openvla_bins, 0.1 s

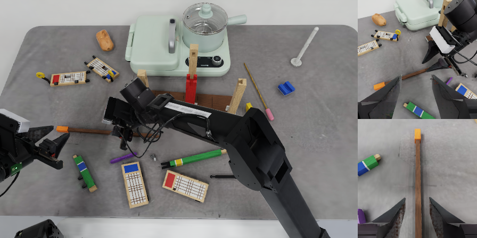R -199 30 740, -71 30 64, 8 -87 49, 33. L -283 34 556, 34 -37 86, 91 36 -20, 41. Camera 702, 0 -49 -87

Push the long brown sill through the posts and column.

127 129 129 128 128 128 88 128 128 128 128 128 128 116
